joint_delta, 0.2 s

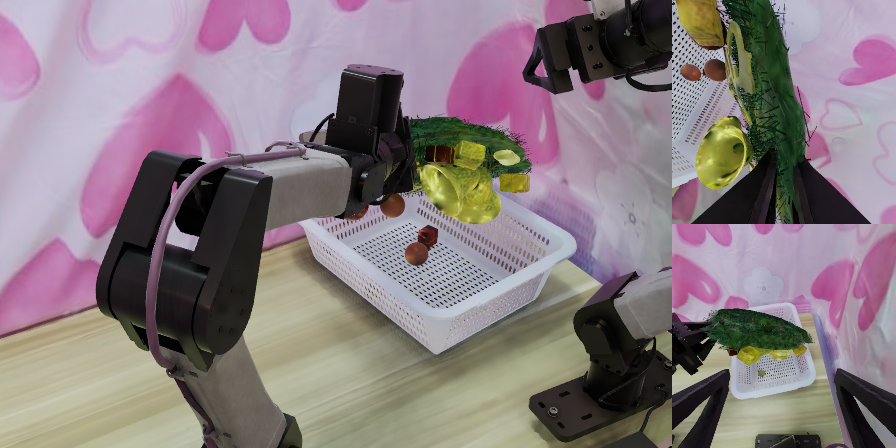R joints 23 45 89 -84 18 15, 154 -219 390, 80 0 -60, 0 -100 0, 90. L joints -51 71 49 5 -9 -109, 279 -78 275, 71 -64 -30, 39 1 92, 9. Camera -502 380 752, 75 -36 -56, -44 -90 0

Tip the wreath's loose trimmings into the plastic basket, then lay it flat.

L523521598460518473491
